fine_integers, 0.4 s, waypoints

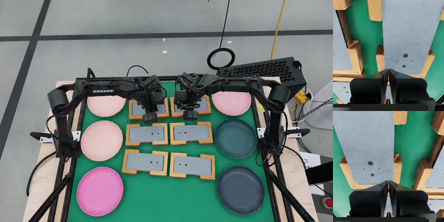R 177 -70 59, -2 38 -92, -100 -5 0, 0. L 169 57 59, 1 -38 -92, 100 6 -1, 0. Camera -274 -6 989, 42 1 -91, -1 -100 -2
17663,-7020,5873,-20630,19553,4055,0,16925,5677,5948,19369,20711,-4033,0

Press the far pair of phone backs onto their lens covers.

18869,-6940,5440,-20631,19473,4048,0,18037,5509,5362,19366,20648,-4045,0
